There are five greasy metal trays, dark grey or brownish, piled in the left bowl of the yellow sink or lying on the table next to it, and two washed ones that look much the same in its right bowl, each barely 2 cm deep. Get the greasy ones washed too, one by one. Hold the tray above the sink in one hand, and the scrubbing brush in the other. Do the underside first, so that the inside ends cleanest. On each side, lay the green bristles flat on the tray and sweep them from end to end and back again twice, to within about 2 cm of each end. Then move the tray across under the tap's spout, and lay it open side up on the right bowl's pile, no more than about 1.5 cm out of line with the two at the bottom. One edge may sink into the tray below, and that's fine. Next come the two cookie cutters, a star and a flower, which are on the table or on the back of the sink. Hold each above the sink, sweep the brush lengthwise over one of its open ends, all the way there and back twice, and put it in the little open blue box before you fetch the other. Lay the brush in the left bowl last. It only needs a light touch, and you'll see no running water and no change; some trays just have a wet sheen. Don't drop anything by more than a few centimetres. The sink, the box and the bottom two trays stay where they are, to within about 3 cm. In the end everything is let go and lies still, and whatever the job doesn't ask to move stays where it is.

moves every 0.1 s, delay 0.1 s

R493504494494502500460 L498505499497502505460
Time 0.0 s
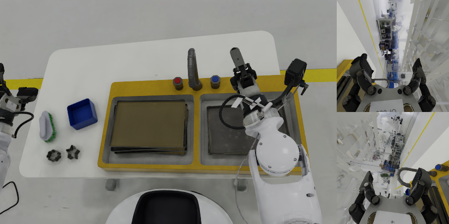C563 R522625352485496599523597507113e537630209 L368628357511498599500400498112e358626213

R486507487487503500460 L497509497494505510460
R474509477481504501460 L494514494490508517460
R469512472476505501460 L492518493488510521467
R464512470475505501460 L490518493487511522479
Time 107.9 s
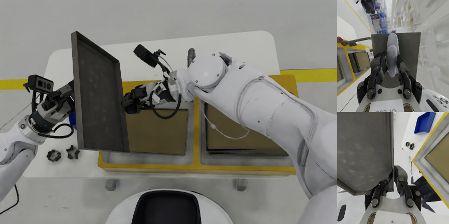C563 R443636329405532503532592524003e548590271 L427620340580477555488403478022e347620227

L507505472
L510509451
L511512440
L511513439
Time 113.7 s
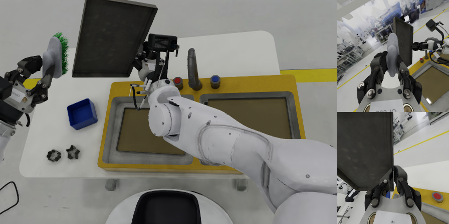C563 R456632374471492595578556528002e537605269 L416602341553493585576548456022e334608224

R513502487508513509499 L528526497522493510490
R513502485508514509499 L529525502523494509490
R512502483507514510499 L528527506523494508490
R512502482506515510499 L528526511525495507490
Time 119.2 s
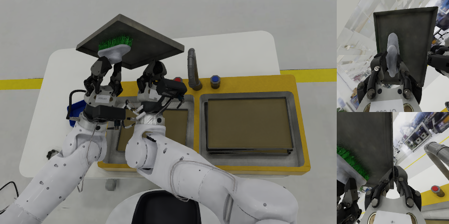C563 R467631361516469594569571512003e522622258 L447616348545444570566573515022e380631239

L476519510
L488509507
L496501503
L498499502
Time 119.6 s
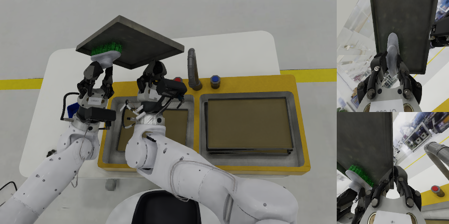C563 R467631361516469594569571512002e522622258 L440623351546445570565574515022e379630241

L499499501
L499499501
L499499501
L499499501
L499499501
L499499501
L499499501
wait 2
L497501490
L495503480
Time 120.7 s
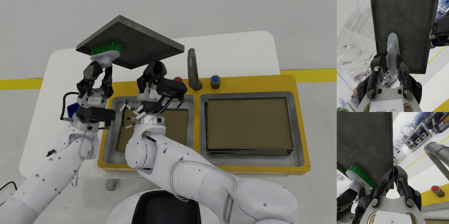C563 R467631361516469594569571512002e522622258 L439622351545444570566574516022e377630239

L495507470
L495509466
R496509493494500503499e499508488 L495508466
R492518485488501505499e500512482 L496508468
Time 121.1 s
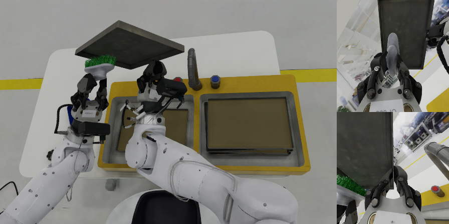C563 R467631360516470594569572511002e522622257 L436623341545444570566574516022e373631231

R488530474481501508499 L476501470495501497490e485498461
R484536468476500510499 L457495471491502494490e474492454
R484537465475500511499 L450493473490502493490
R487536466475501511499 L457494474490503493490
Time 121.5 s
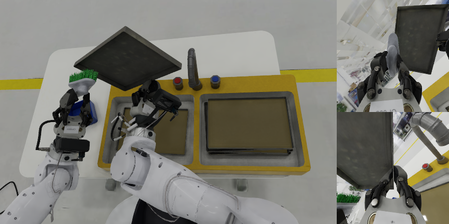C563 R462643352519499598560579489002e522627249 L424622331542448574570570509022e365630218

R488534467474500510499e495513472 L465495478491503492490
R487532467475500511499e494512472 L470496481491503492490
R491530468475501511499 L475497484490503492490
R492529468474500510499 L477497486491503492490
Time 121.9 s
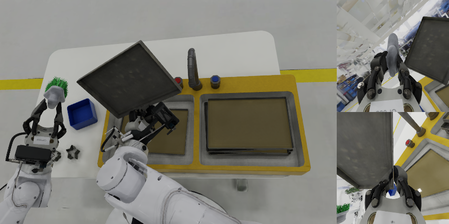C563 R458659340517537591548578459002e521631239 L408619325539454580579562497022e355624207

R495524470475499511499 L481498489491503491490
R498522472475499511499 L484498490491503491490
R503520473475499510499 L487498492491503491490
R505519474475499509499 L488499494491503491490
